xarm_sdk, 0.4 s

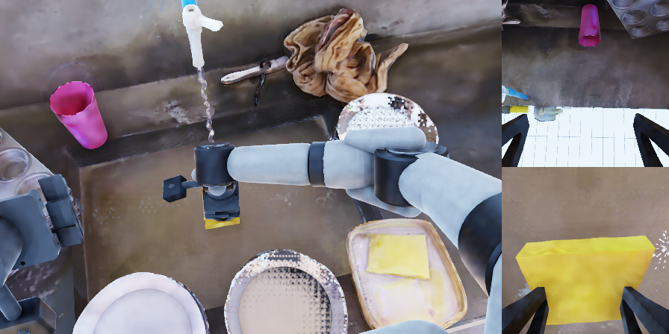R 413 34 75, -1 0 -100, 99 -17 -1, 56. L 275 258 495, 79 0 -62, -3 100 -3, 89. Camera 22 70 906, 49 -12 -86, -24 -97 0
right.set_servo_cartesian([413.4, 34.3, 75.5, -179.3, -0.1, 80.2])
right.set_gripper_position(528)
left.set_servo_cartesian([275.0, 258.0, 494.6, -177.3, 51.8, -176.3])
left.set_gripper_position(842)

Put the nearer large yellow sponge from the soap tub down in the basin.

right.set_servo_cartesian([413.7, 32.6, 53.0, -179.8, 0.2, 79.5])
right.set_gripper_position(466)
left.set_gripper_position(849)
